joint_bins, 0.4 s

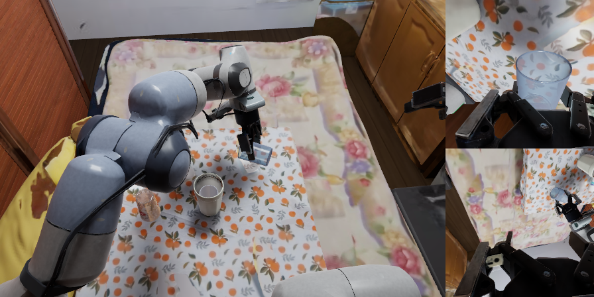R joints 2 -49 -40 -133 -2 109 -26, 326 -494 458, 46 25 -85, 2 96 29, 88. L joints -27 52 -7 -67 -20 99 90, 520 -193 102, -47 -19 -86, 81 -47 -35, 65. Camera -127 -25 958, 62 -6 -78, -10 -100 0

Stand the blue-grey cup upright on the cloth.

128 128 128 128 128 128 128 255 128 126 131 121 113 125 78 72
